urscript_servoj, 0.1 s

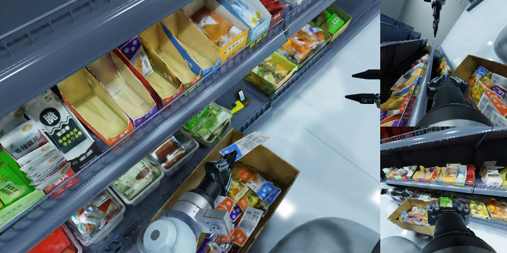R joints -120 71 67 132 30 -18 -31, 299 -308 618, 83 30 -48, 30 -95 -7, 77. L joints 47 -51 14 -89 26 -35 21, 402 -31 497, 23 -92 -32, -59 13 -80, 5. Camera 228 291 1179, 38 -37 -85, -69 -72 0
servoj([-2.0893, 1.2473, 1.1648, 2.3058, 0.5220, -0.3106, -0.5475]) # right
rq_move(66) # right
servoj([0.8233, -0.8903, 0.2486, -1.5514, 0.4588, -0.6070, 0.3602]) # left
rq_move(242) # left

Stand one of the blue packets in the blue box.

servoj([-2.0461, 1.2858, 1.0346, 2.1983, 0.5878, -0.1091, -0.6326]) # right
rq_move(67) # right
servoj([0.8845, -0.8922, 0.2603, -1.5318, 0.3372, -0.6178, 0.2429]) # left
rq_move(253) # left
